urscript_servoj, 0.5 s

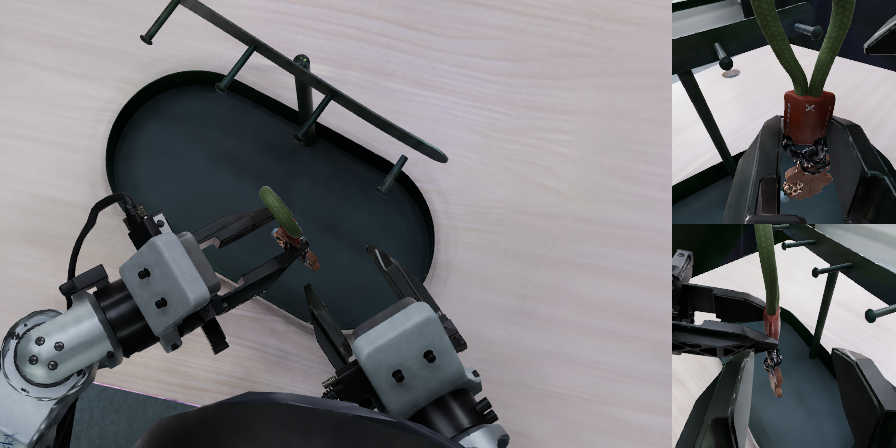R joints -12 -34 51 -39 21 24 -15, 201 30 188, 66 68 -31, 72 -70 1, 42. L joints 12 32 -9 -15 -15 -12 -31, 223 81 163, 69 -71 -17, -72 -68 -8, 23. Camera 114 16 807, 19 5 -98, 25 -97 0
servoj([-0.2155, -0.5945, 0.8958, -0.6849, 0.3578, 0.4259, -0.2677]) # right
rq_move(125) # right
servoj([0.2177, 0.5549, -0.1544, -0.2630, -0.2655, -0.2066, -0.5458]) # left
rq_move(183) # left

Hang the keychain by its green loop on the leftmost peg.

servoj([-0.0371, -0.8609, 0.8120, -0.6138, 0.3370, -0.0790, -0.0746]) # right
rq_move(124) # right
servoj([0.1626, 0.5057, -0.0309, -0.0166, -0.3250, -0.3089, -0.5113]) # left
rq_move(255) # left
